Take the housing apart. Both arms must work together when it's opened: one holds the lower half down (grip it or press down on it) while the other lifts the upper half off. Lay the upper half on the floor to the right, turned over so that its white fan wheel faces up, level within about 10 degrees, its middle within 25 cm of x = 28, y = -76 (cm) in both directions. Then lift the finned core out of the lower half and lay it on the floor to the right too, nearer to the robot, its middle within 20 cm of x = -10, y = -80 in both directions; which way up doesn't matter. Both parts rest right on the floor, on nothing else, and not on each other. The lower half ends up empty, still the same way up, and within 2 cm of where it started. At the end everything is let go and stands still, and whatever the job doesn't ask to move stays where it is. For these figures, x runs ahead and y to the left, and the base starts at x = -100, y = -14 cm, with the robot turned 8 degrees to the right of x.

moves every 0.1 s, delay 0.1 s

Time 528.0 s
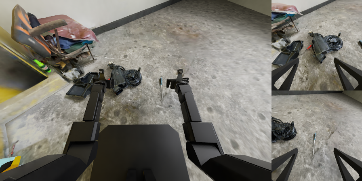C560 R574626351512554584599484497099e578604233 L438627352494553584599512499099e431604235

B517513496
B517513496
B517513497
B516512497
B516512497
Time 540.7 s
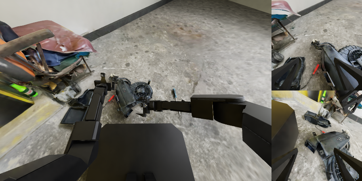C560 R501654303412547513501476597099e596576284 L440638353493553585599513500099e435607235

R490526494e510544513 L502531500e494563500
R491524494e510541512 L502527501e494560500
R491527495e510545513 L502532500e494564500
R491524494e510542512 L502529500e494562500
R490528494e510546513 L502533499e494565500
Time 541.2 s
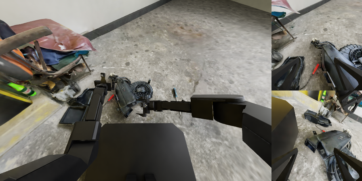C560 R502655300413547514502476597099e597578280 L441639350494553585599513499099e435608232

R490525494e510543513 L502530500e494562500
R490522494e510540513 L502527500e494559500
R490526493e510544512 L502531500e494563500
R491523494e510541512 L502528500e494560500
R491527494e510545513 L502532500e494564500
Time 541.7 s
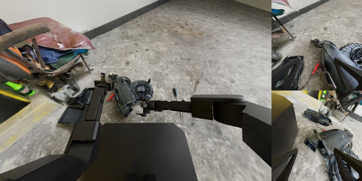C560 R501654301413547513502476597099e596576281 L440638351494553584599513500099e434606233

R491524494e510542512 L502529500e494561500
R491528494e510546513 L502533499e494565500
R491525494e510543512 L502530500e494562500
R490522494e510540513 L502527500e494559500
R490520494e510538513 L502525500e494557500
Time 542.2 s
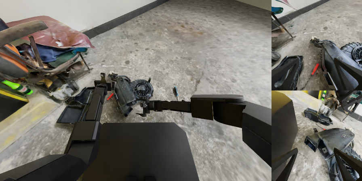C560 R500654301412547512501476597099e595577282 L439638350493553584599513501099e434607232

R491519494e510536512 L502522500e494555500
R491518491499498502500e510536511 L502521501e494553500
R491518492499498502500e509534511 L502521501e494551500
R493518495e509532511 L501522500e494549500
R495518496e509531510 L501521500e494547500
